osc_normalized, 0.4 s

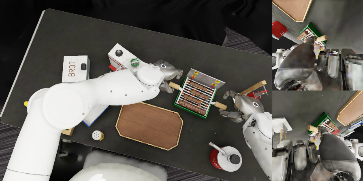R 540 -251 83, 4 33 -94, -99 10 -1, 45, tips -45 -74 202, -43 -130 202, -17 -80 100, 3 -81 93, 21 -87 83. L 560 -30 85, -3 -33 -94, 100 -10 0, 45, tips -38 77 200, -38 133 201, -12 80 100, 8 81 93, 26 87 83. Camera 251 30 972, 25 9 -96, 33 -95 0

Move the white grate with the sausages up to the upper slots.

[-0.002, 0.004, -0.034, 0.000, 0.000, 0.000, 0.06, 0.000, 0.000, 0.000, 0.000, 0.000, 0.000, 0.000, 0.000, 0.000, 0.000, 0.000, 0.000, 0.000, 0.000, 0.000, 0.000, -0.014, -0.041, 0.000, 0.000, 0.000, 0.08, 0.000, 0.000, 0.000, 0.000, 0.000, 0.000, 0.000, 0.000, 0.000, 0.000, 0.000, 0.000, 0.000, 0.000, 0.000]
